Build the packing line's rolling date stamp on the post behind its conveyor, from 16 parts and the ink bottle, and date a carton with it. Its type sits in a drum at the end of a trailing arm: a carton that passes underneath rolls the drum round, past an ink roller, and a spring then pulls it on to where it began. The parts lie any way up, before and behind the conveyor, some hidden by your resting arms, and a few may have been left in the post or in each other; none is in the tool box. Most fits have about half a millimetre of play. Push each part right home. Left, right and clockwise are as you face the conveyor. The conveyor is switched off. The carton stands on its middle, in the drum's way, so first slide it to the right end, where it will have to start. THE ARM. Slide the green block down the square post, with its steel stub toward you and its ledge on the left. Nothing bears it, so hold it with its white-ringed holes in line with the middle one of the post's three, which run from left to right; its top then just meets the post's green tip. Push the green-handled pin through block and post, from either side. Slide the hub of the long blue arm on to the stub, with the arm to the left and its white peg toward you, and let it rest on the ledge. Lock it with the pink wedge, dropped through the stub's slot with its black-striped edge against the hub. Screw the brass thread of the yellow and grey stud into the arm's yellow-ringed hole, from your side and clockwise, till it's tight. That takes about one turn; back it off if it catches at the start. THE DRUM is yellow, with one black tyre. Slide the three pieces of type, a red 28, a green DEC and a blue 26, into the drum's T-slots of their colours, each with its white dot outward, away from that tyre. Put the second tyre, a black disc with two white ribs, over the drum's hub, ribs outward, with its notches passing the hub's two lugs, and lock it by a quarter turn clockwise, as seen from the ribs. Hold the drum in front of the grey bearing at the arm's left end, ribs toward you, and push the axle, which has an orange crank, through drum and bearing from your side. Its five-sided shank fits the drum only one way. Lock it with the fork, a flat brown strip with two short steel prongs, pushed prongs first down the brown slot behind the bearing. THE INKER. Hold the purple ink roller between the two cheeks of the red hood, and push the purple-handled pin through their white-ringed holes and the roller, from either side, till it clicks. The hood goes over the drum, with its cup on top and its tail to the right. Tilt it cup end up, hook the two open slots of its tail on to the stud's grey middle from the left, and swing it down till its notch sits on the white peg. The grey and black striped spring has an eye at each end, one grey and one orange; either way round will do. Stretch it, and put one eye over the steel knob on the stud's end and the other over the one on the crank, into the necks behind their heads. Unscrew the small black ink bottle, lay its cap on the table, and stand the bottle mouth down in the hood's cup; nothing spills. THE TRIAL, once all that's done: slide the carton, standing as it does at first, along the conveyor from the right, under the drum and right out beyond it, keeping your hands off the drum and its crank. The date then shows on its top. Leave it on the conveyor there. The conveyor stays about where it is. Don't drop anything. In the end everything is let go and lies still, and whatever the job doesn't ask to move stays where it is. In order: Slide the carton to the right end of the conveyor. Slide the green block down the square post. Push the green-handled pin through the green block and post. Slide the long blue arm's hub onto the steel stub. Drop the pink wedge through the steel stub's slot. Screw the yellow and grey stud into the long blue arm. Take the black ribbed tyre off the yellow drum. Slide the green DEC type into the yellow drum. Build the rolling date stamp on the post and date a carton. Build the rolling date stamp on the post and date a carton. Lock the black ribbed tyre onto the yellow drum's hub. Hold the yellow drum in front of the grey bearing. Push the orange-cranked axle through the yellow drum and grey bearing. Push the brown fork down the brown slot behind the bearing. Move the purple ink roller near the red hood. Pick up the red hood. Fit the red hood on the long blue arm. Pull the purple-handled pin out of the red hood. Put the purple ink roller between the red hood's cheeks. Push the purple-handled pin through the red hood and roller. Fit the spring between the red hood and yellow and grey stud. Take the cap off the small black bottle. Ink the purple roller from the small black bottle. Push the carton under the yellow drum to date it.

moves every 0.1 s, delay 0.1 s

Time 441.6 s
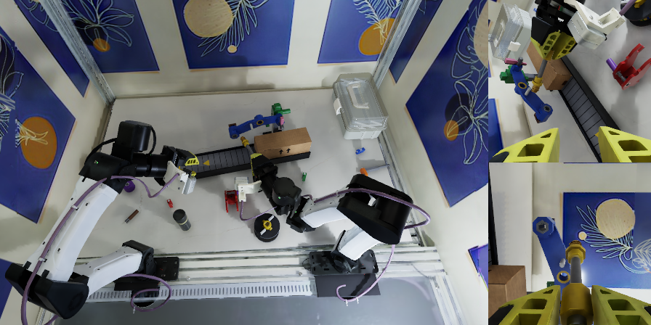C557 R501687376457502590498400501020 L463666354570564532467569435025

R533514516500519499490 L500502501
R527514517500516498490 L500502501
R520510517500512499490 L501502500
R516508518501510500490 L501502500
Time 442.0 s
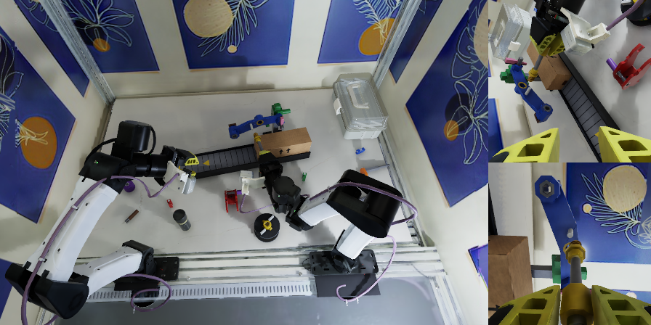C557 R509691382472503596497400502020 L462666354570564532467569435025

R512503517501508501490 L501502500
R506499515502506501490
R503497512502504501490
R501499511
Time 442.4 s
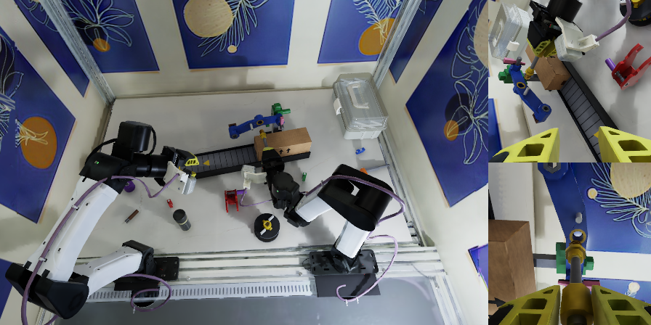C557 R511693387479503598496400502020 L462667353570564532467568435025

R501501511
R500501511
R499501510
R498501507
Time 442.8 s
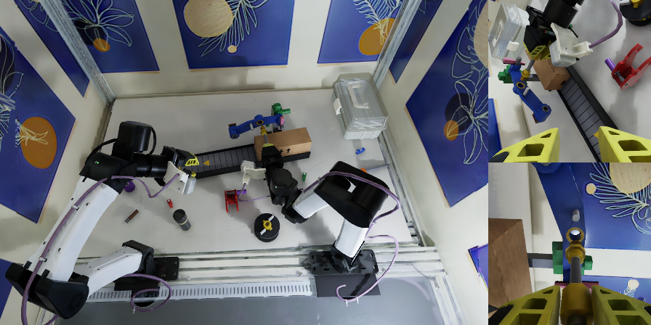C557 R512692390482502598496400501020 L462667353570564532467568435025

R499503504
R499505502
R498505501
R498505501 L500499502
R498504501
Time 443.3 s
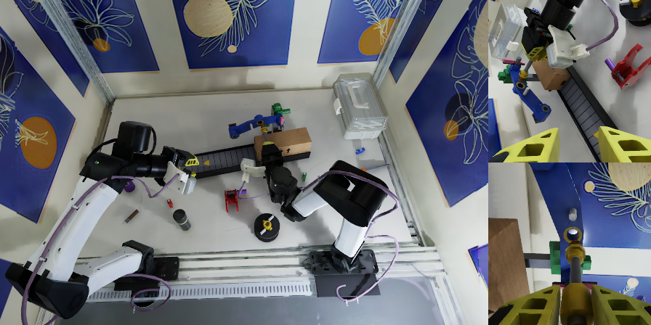C557 R512692391483501599497400501020 L462667353570564532467568435025

R499503501
hold
hold
hold
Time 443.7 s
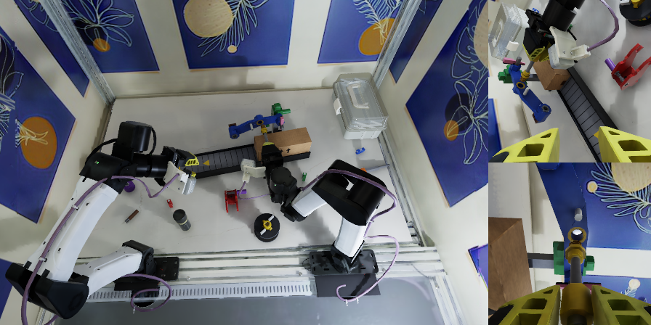C557 R512693391483502598496400501020 L462667353570564532467568435025

hold
hold
hold
hold
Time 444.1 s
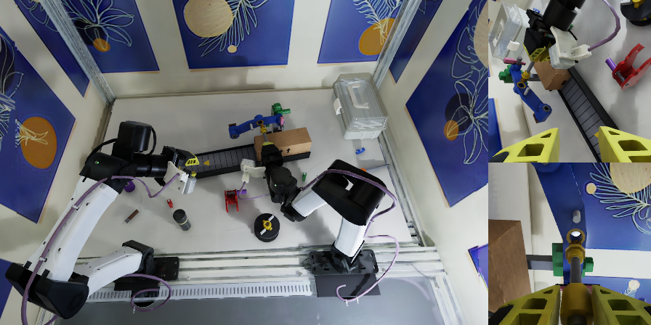C557 R512693391482501598497400501020 L462667354570564532467569435025

R499500503500498500490
R498499505500496500490
R497499505500496501490
R496499506500497501490
R494499507
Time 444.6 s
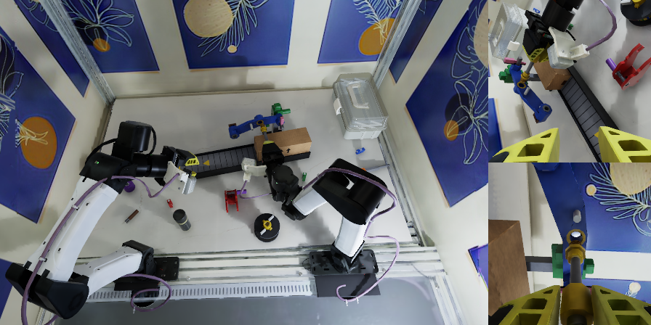C557 R512693393480501598497400501020 L462667354570564532467569435025

R496499506
R497500503
R498501501
hold
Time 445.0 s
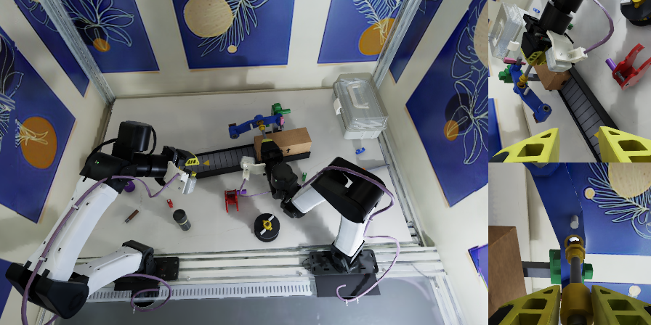C557 R511692394479501598497400500020 L462667354570564532467568435025

hold
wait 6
R499501500
R499501501
R499502502
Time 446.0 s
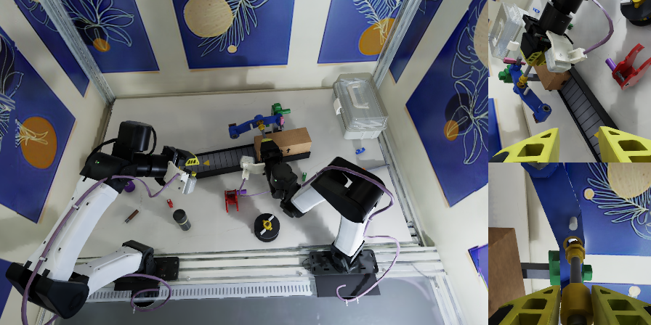C557 R510692394478501598497400500020 L462667354570564532467568435025

R499501503
R499501505
R500501504
R500501504
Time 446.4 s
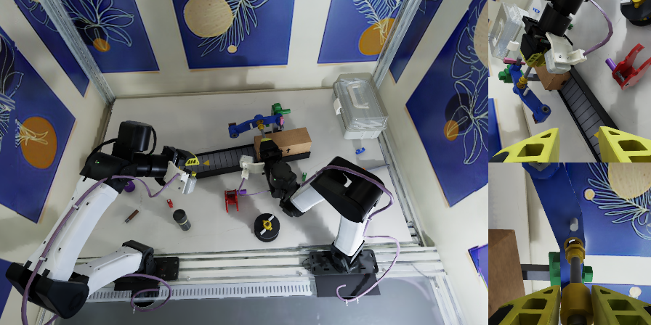C557 R510692395478501598498400500020 L462667354570564532467568435025

R500501503
R501501503
R501501503
R501502503
R500502502
R500501502
R501501496
R501500490
R503501485
R504502481
R506502479
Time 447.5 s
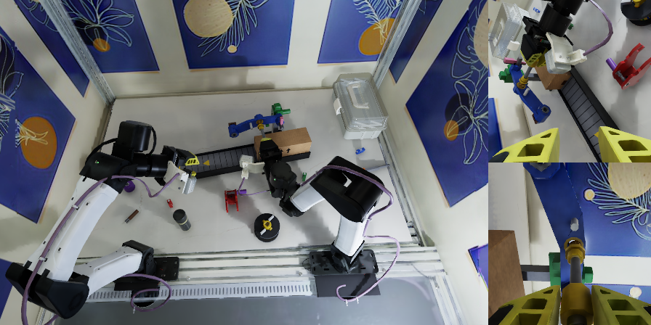C557 R510692395478501598497400501020 L462667354570564532467569435025

R505499485
R506494493
R507492499502502502490
R507491501502502502490
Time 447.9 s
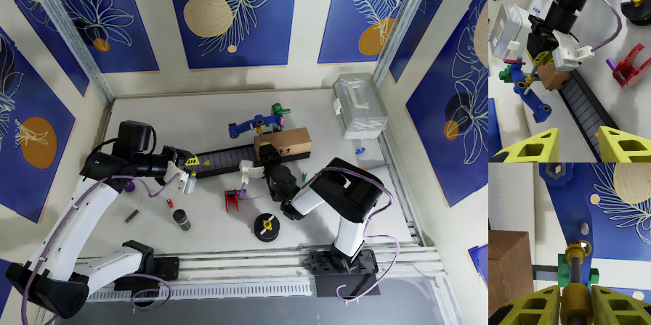C557 R509695392476503597495400502020 L462667354570564532467569435025

R506491503502502502490
R506491502502502502490
R503491501502502502490
R502493499
R502493498
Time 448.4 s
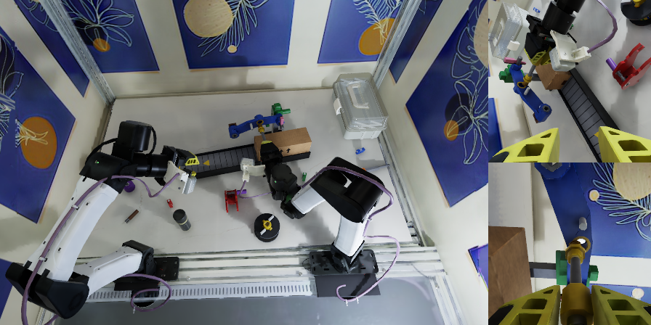C557 R510694394478503597496400502020 L462667354570564532467569435025

R502495498
R502495498
R502495498
R502495498
R502495498
R502495498
R502495498
R502496499
R502498499
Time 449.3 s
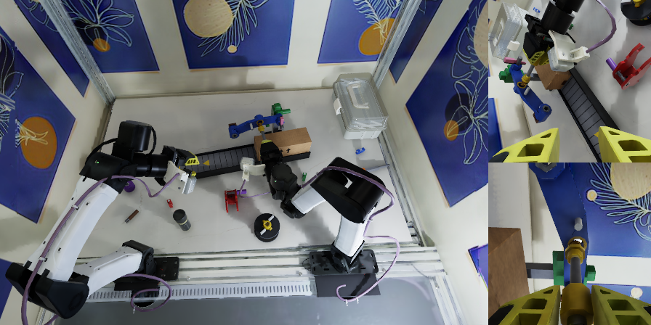C557 R510693394478502597497400501020 L462667354570564532467569435025

R502500499
R502501499
hold
hold
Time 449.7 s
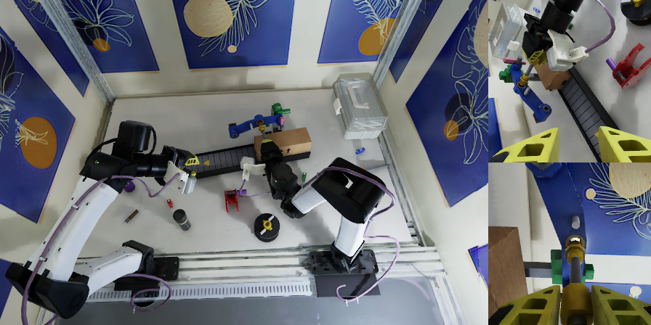C557 R511692394478501598497400501020 L462667354570564532467569435025

hold
R500500501
R498500503501499500490
R498499503
R498499502
R497501502
R497501502
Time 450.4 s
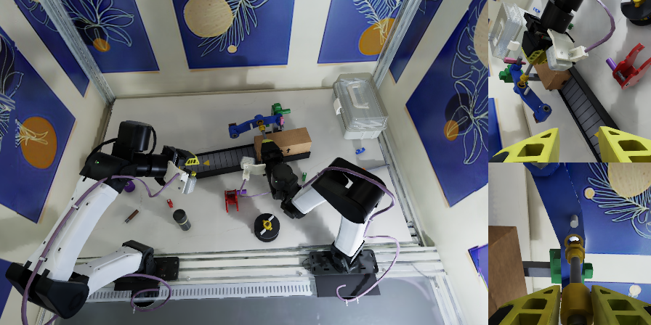C557 R511692394479501598498400500020 L462667354570564532467569435025

R497502502
R497502502
R497502502
R497503502
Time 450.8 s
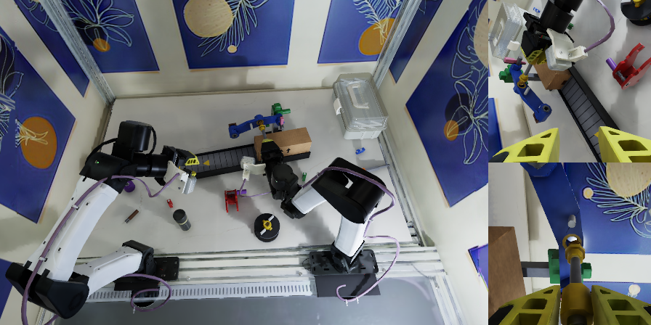C557 R511692394479500598498400500020 L462667354570564532467569435025

R498503502
R498503502
R498501501
R498499501
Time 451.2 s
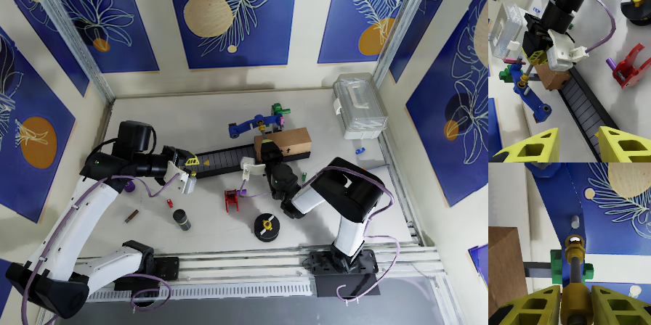C557 R511693394478501598498400500020 L462667354570564532467569435025

R499499501
hold
hold
hold
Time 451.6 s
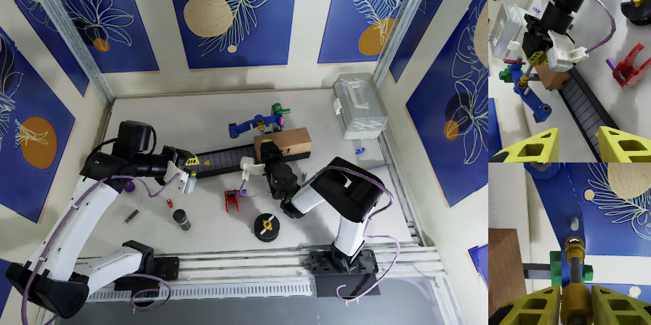C557 R510692394478501598497400500020 L462667354570564532467569435025

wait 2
R500500501
R500500502
R500500503
R500500503
R499500504
R498501505
R498500504
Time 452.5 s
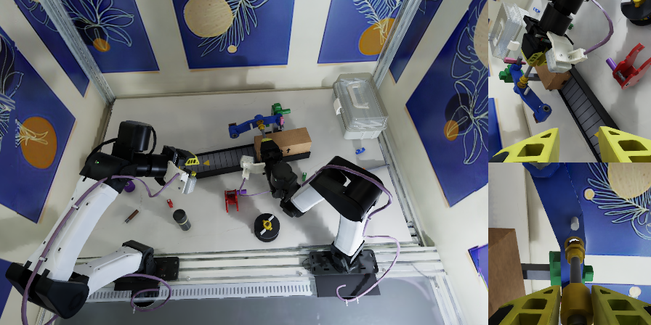C557 R510692395478500598497400500020 L462667354570564532467569435025

R499500502
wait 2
R499500501498500507490
R498499501497500515490
R498499502495500523490
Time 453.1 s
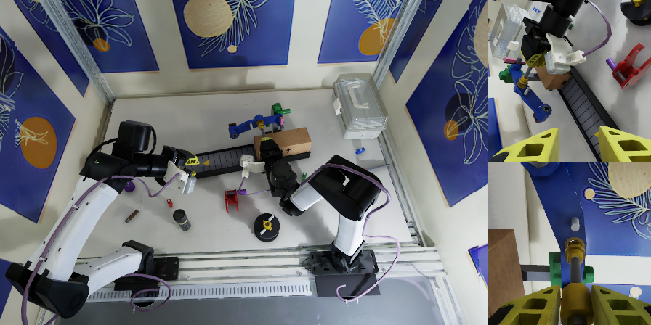C557 R510692396478500598499400500020 L462667354570564532467569435025

R499499502494499528490
R499499501494499530490
R499499501493499531490
R499499500493499532490
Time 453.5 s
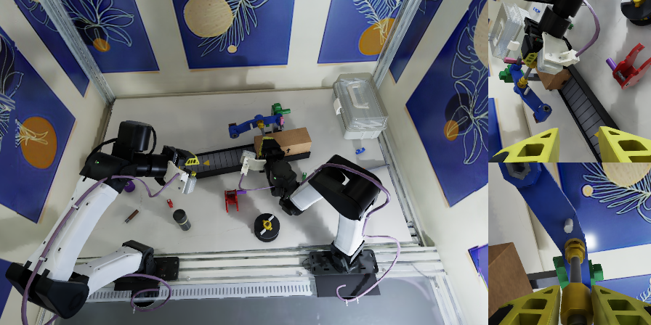C557 R510692397478500598521402505020 L462667354570564532467569435025

R499499500493499532490
R499499500493499532490
R499499500493499532490
R499499500493499533490
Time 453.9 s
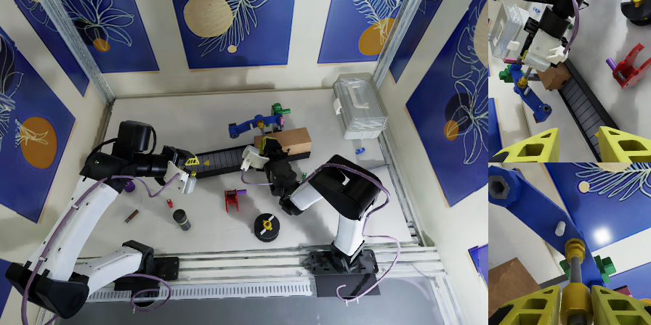C557 R510692397478500598547412510020 L462667354570564532467569435025

R499499500493499532490
R499499500493499532490
R499499500493499532490
R499499500493499532490
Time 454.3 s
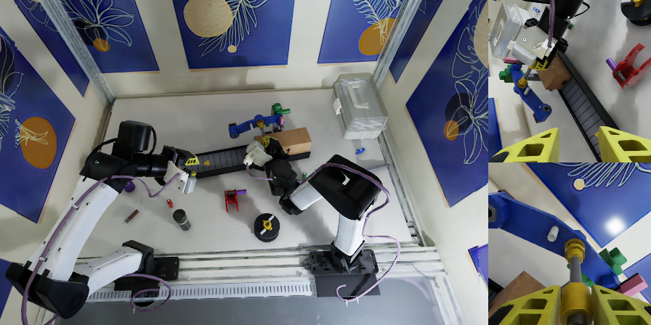C557 R510692397478500598569430515020 L462667354570564532467569435025

R499499500493499532490
R499499500493499532490
R499499500492499532490
R499499500492499532490
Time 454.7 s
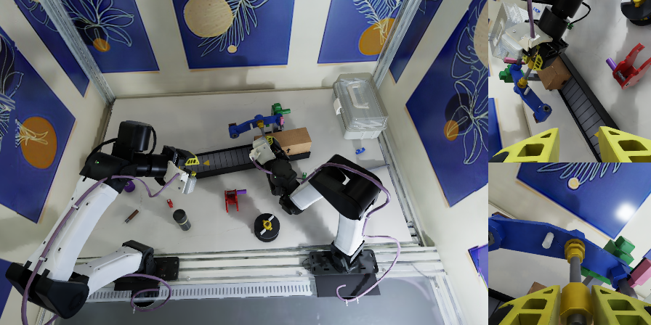C557 R511692397479500598586453519020 L462667354570564532467569435025

R499499500492499532490
R500499500493499532490
R500499500493499532490
R500499500493499532490
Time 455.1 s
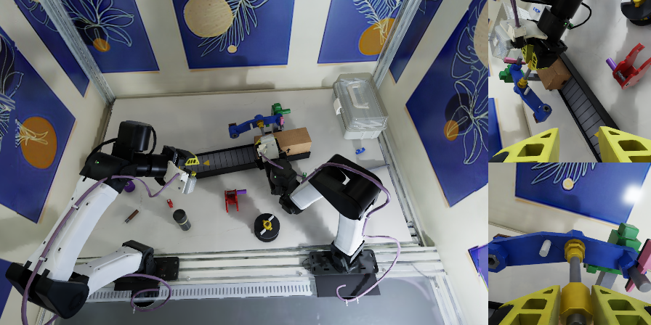C557 R511692398479500598596480521020 L462667354570564532467569435025

R500499500493499532490
R500499500493499531490
R500499500493499531490
R500499500493498531490
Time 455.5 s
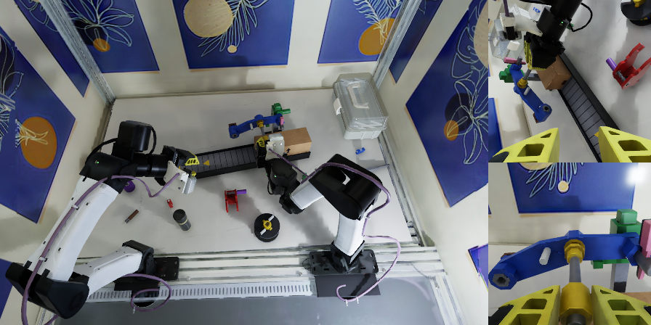C557 R511692398479500598597509521020 L462667354570564532467569435025

R500499500493498531490
R499499499493498531490
R499499499493499532490
R499499499493499532490
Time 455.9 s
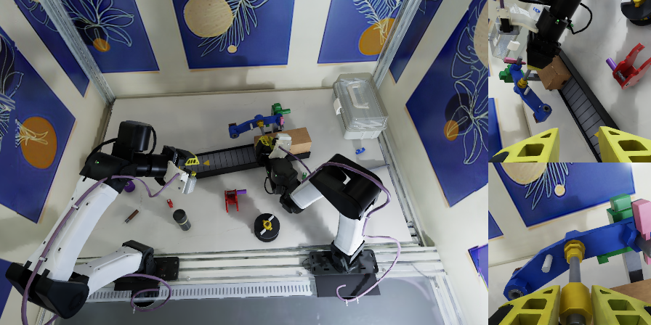C557 R511692398479500598591537520020 L462667354570564532467569435025

R499499499493499531490
R499499499493499531490
R499499499493499531490
R500500499493499531490
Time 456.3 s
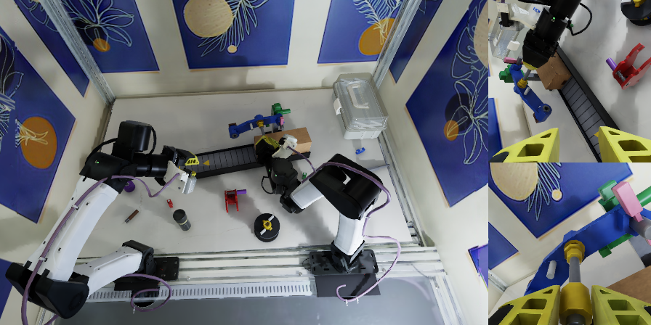C557 R511692398479500598577562517020 L462667354570564532467569435025

R499499499493499531490
R499500499493499531490
R500500500493499531490
R499500500493499531490
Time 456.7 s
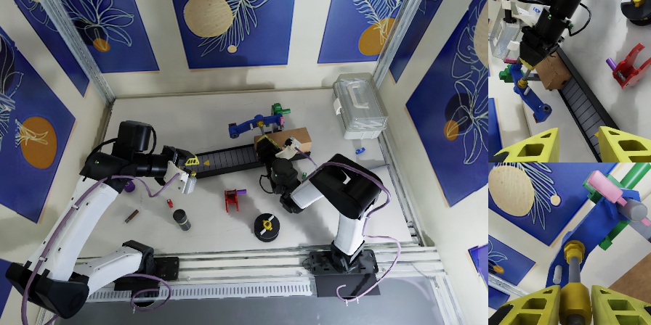C557 R512692398479500598556582512020 L462667354570564532467569435025

R499500499493498531490
R499500499493498531490
R499500500493498531490
R499500499493499531490
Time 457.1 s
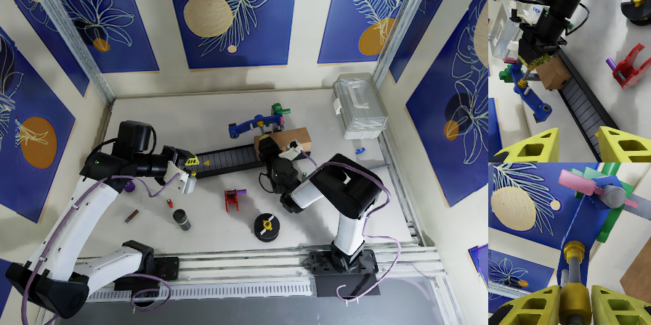C557 R512692399479500598532595507020 L462667354570564532467569435025

R499500499494499531490
R499500499494499531490
R499500499494499532490
R499500499494499532490
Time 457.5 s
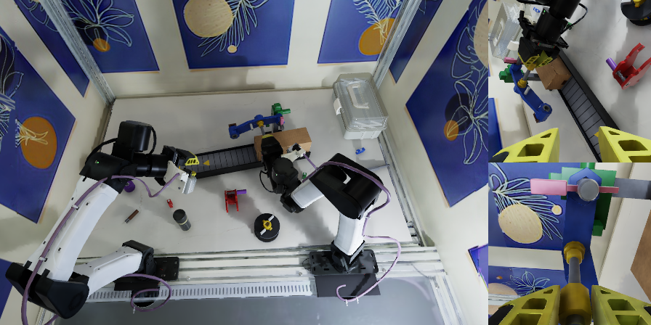C557 R512693399479501598504600500020 L462667354570564532467569435025

R499500499494499532490
R498500500494499532490
R498500500494499531490
R498499499495499523490
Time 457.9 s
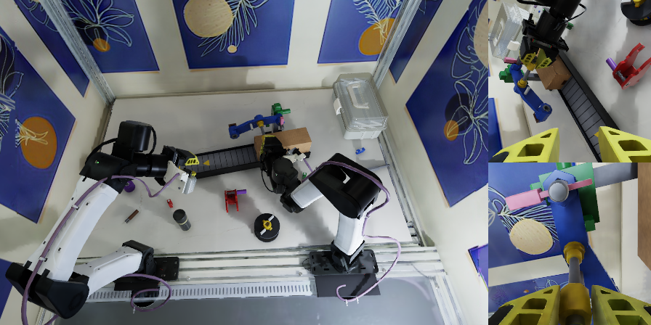C557 R512693399479501598476597494020 L462667354570564532467569435025

R499499499497499515490
R499499499498499509490
R499499499499500506490
R499499499499500504490
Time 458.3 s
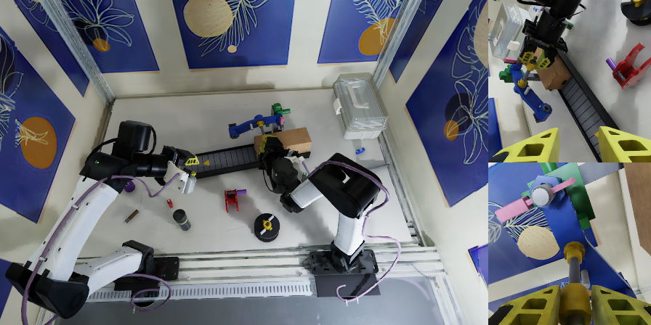C557 R512693399479501598463592491020 L462667354570564532467569435025

hold
hold
hold
hold
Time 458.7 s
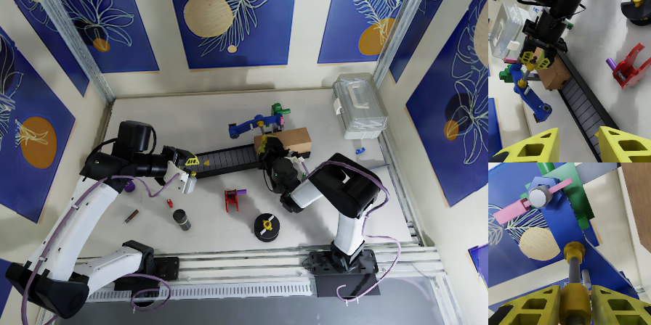C557 R512693399479501598460591491020 L462667354570564532467569435025

hold
R500500500
R501500500500500499514
R501500500500500499512
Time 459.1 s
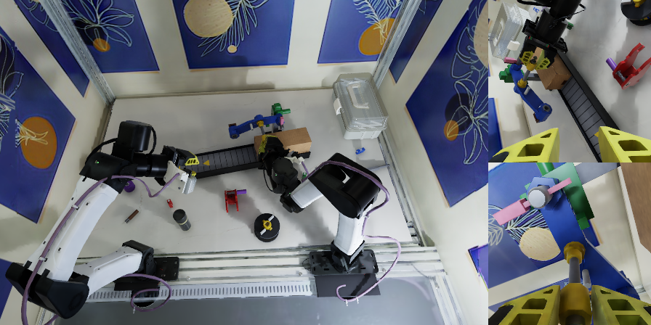C557 R512693399479501598460591491021 L462667354570564532467569435025

R501500500500500499509
hold
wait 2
R500501499505500477500
R500501499509500454500
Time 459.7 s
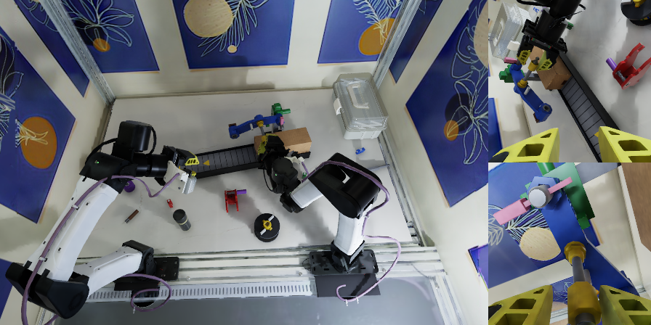C557 R511693399479501598461592491031 L462667354570564532467569435025

R500500499513501434500
R500500500515501424500
R500500500516501418500
R501500500517501416500
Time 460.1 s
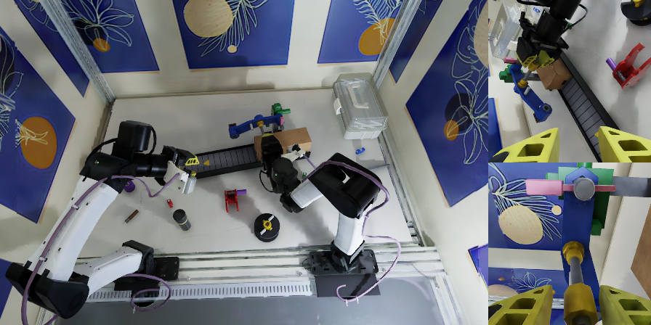C557 R512693399479501598515599503031 L462667354570564532467569435025

R501500500517501415500
R500500500517501414500
R500500499517501414500
R500500499517501413500
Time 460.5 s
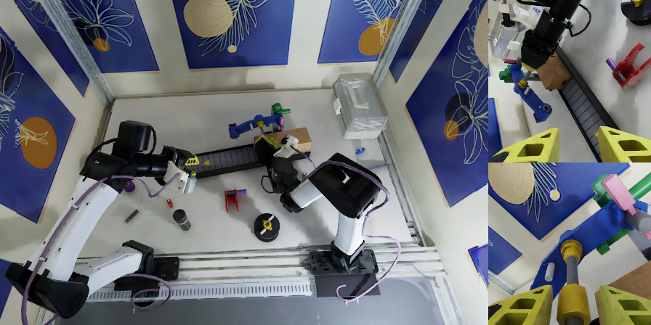C557 R512693399479501598580558517031 L462667354570564532467569435025

R501500500517501413500
R501500500517501413500
R501500500517501414500
R500500500517501414500
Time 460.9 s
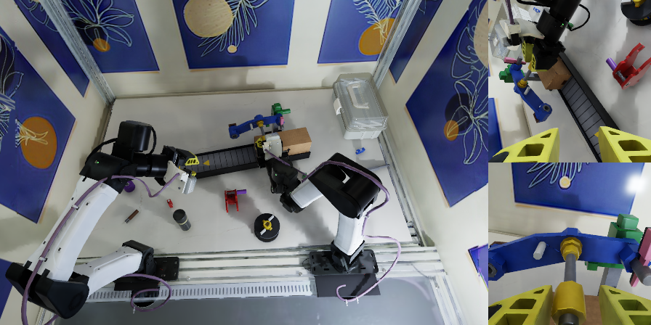C557 R512693399479501598596480521031 L462667354570564532467569435025

R500500500517501414500
R500500500517501414500
R500500500517501414500
R500500500517501414500
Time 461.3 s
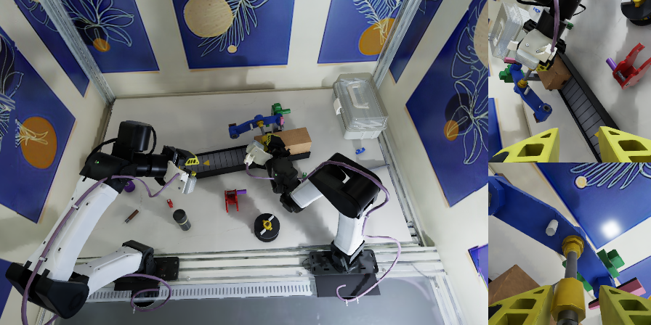C557 R512693399479501598550414512031 L462667354570564532467569435025

R500500500515501424500
R500500500513501433500
R500500500509501454500
R500501500505500472500
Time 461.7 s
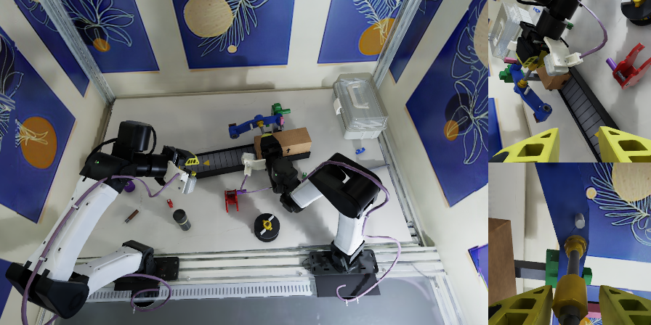C557 R512692399479501598483402497031 L462667354570564532467569435025

R500501500503500485478
R500501500501500492478
R500501500501500495489
R500501500500500497490
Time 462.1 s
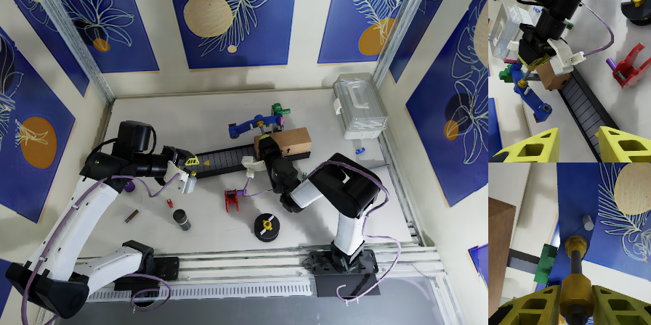C557 R511692399479500598467406493020 L462667354570564532467569435025

R500501500500500498490
R500501500500500500490
hold
hold
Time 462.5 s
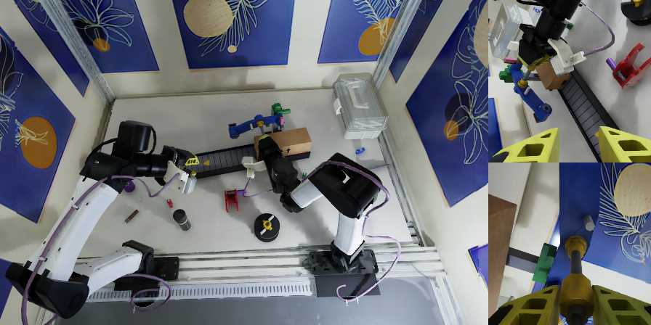C557 R511692399479500598465407493020 L462667354570564532467569435025

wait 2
R500501500498500509490
R500501500496500517490
R500502500495500524490
R500502501494500529490
R500502501493500531490
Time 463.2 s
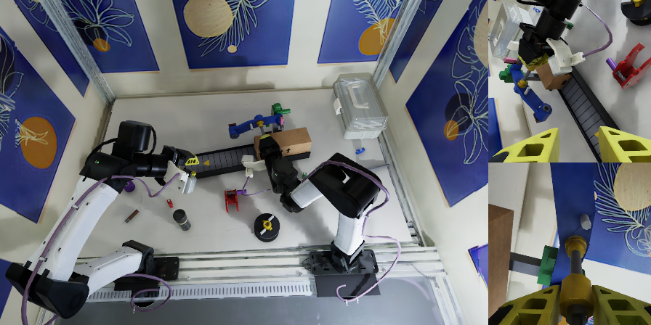C557 R512692399479500598477403495020 L462667354570564532467569435025

R499502501493500532490
R499502501493500533490
R499502501493500533490
R499502501493500533490
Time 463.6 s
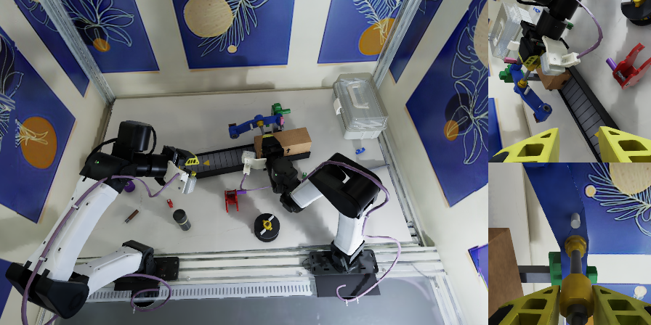C557 R512693399479501598504400502020 L462667354570564532467569435025

R499502501493500533490
R499502501493500533490
R498502502493500533490
R498502501494500531490
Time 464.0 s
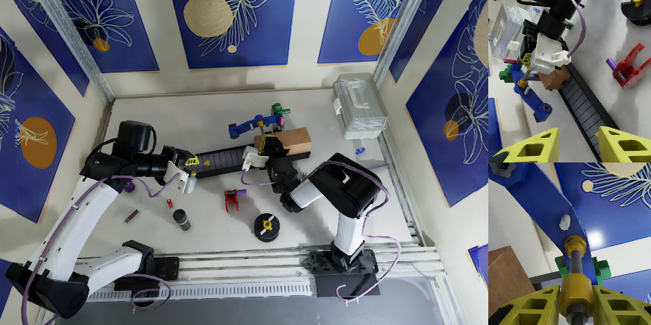C557 R512693399478501598532405508020 L462667354570564532467569435025

R498502501495500528490
R498502501495500526490
R498502501495500525490
R498502501495500525490
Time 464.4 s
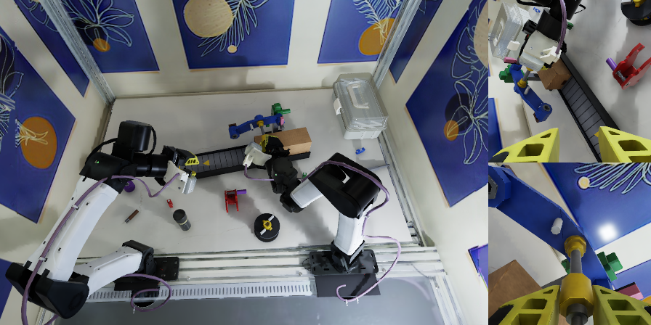C557 R511693399478501598553416513020 L462667354570564532467569435025

R498502501495500524490
R498502501496500524490
R498502501496500524490
R498502501496500524490
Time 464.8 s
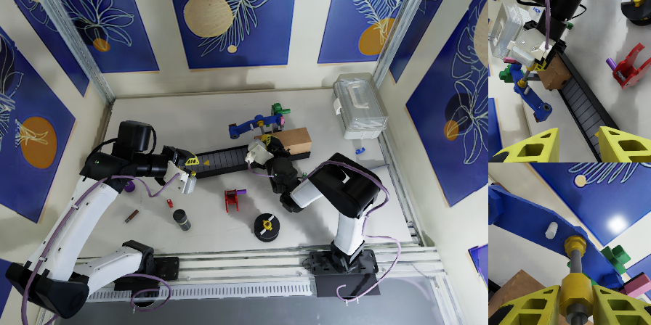C557 R511693399478501598569429516020 L462667354570564532467569435025

R498502501496500524490
R498502501496500524490
R498502501496500524490
R498501501496500524490
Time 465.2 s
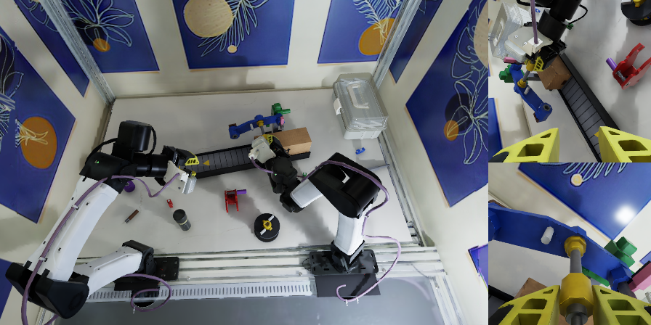C557 R511693399478501598581445519020 L462667354570564532467569435025

R498501501496501524490
R498501501496501524490
R498501501496501524490
R497501501496500524490
